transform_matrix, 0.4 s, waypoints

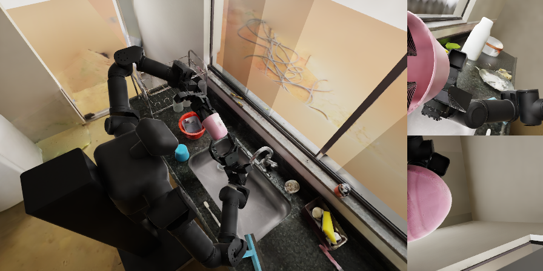R 368 -20 413, 5 77 64, 99 6 -15, 95. L 366 2 431, 0 -94 -34, -50 29 -81, 31. Camera -12 -460 1181, 33 49 -81, 83 -56 0
right matrix: 0.153 0.987 0.052 0.368 -0.636 0.059 0.769 -0.020 0.756 -0.151 0.637 0.413; gripper: 0.095
left matrix: -0.865 -0.502 0.003 0.366 -0.174 0.293 -0.940 0.002 0.471 -0.813 -0.341 0.431; gripper: 0.031

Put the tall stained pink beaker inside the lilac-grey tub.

right matrix: 0.156 0.986 0.052 0.368 -0.636 0.060 0.770 -0.025 0.756 -0.153 0.636 0.419; gripper: 0.094
left matrix: -0.865 -0.501 0.004 0.366 -0.176 0.296 -0.939 0.008 0.470 -0.813 -0.344 0.446; gripper: 0.072
